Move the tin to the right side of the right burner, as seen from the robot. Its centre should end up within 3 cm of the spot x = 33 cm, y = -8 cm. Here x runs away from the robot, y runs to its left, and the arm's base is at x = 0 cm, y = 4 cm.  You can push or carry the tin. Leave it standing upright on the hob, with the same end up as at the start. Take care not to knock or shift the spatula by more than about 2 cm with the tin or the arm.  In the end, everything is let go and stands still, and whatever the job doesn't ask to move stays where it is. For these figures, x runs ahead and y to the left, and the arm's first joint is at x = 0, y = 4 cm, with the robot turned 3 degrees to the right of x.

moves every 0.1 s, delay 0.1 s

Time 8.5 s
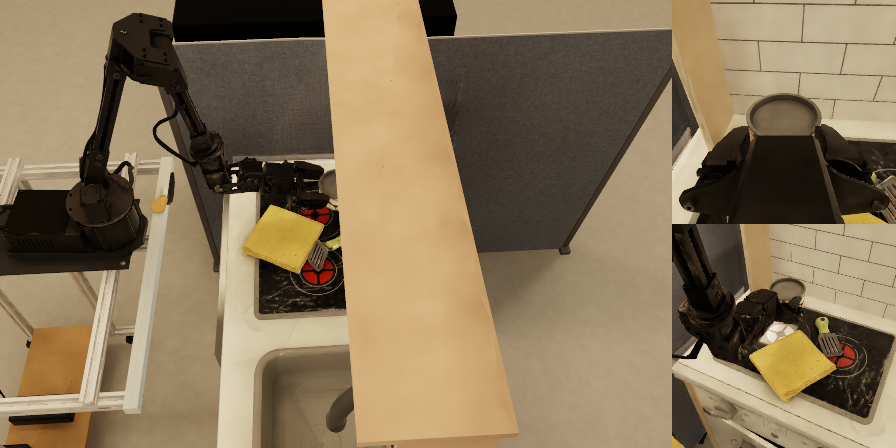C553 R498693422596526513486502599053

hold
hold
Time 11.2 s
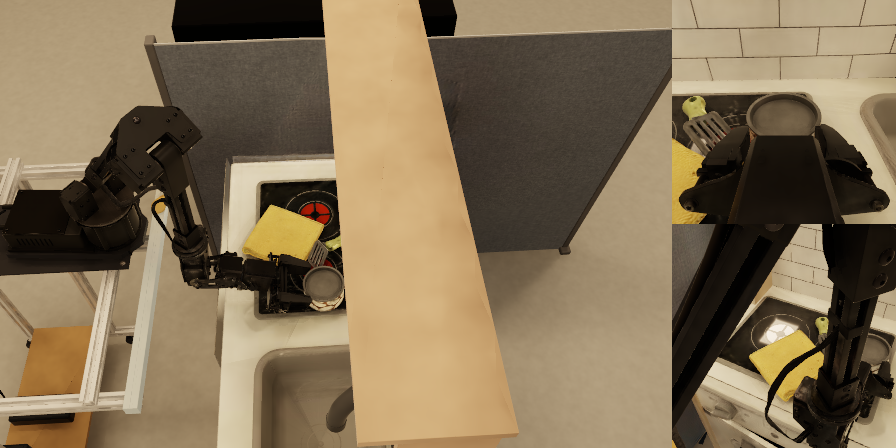C553 R493704381596527502497502600053

hold
hold
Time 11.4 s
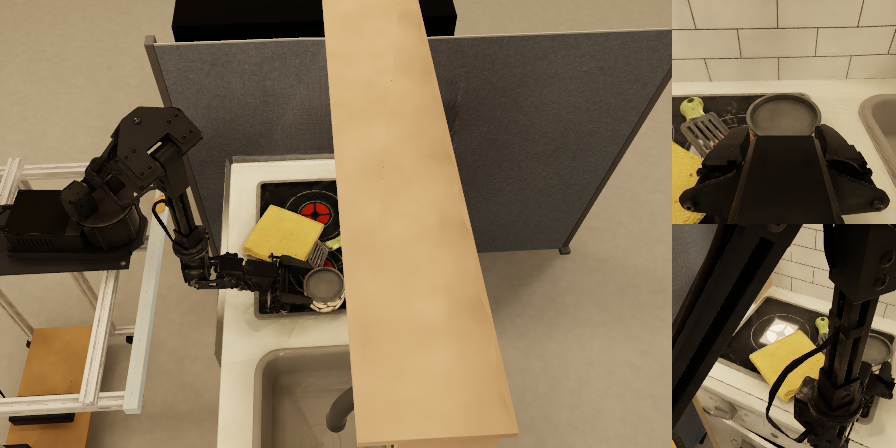C553 R493704381596527502497502600053

hold
R500500499501500500514
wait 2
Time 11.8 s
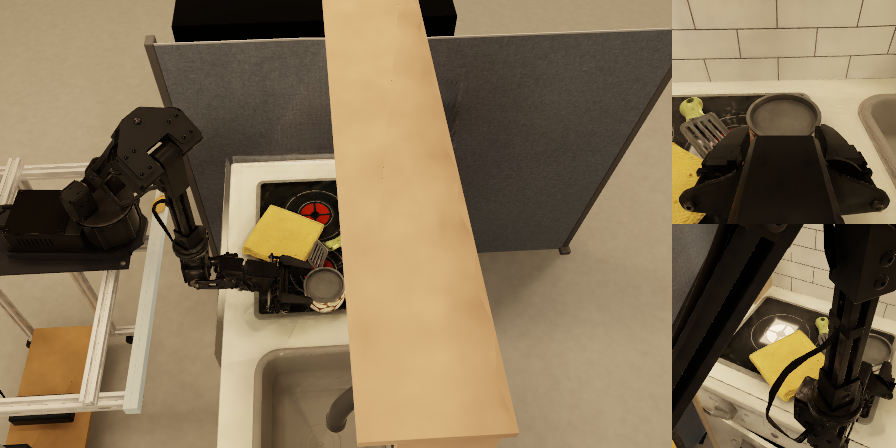C553 R493704381596527502497502600054

hold
hold
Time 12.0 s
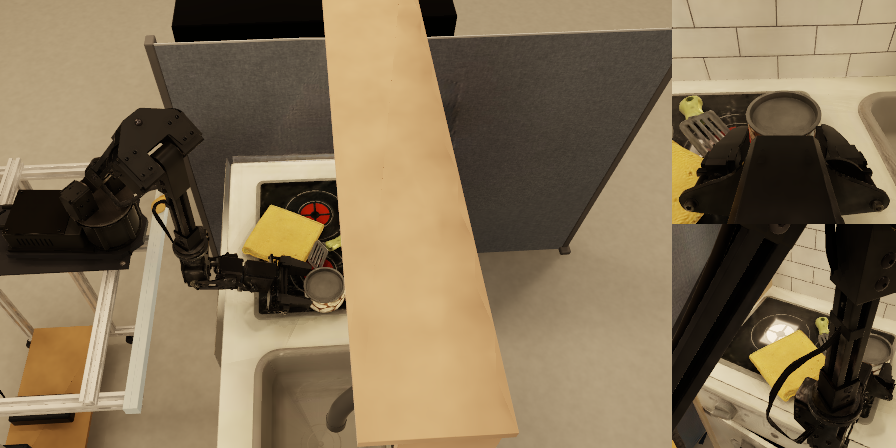C553 R493704381596527502498502600054

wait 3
R497493500
R493485500
R489475500
